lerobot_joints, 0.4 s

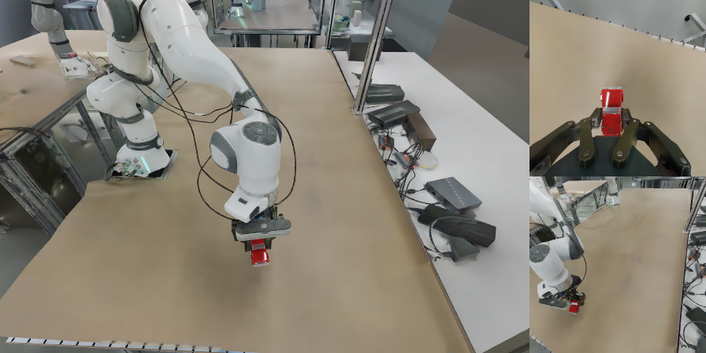R joints -25 30 -17 -106 8 136 33, 481 -438 82, -2 -5 -100, -98 -22 3, 39. Camera 518 -853 716, -3 74 -67, 100 4 0
{"j1.pos": -25.4, "j2.pos": 30.0, "j3.pos": -17.3, "j4.pos": -105.8, "j5.pos": 7.5, "j6.pos": 136.0, "j7.pos": 32.8, "grip.pos": 60}

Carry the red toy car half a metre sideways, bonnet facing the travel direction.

{"j1.pos": -32.8, "j2.pos": 40.8, "j3.pos": -16.4, "j4.pos": -88.5, "j5.pos": 13.0, "j6.pos": 128.0, "j7.pos": 31.7, "grip.pos": 1}
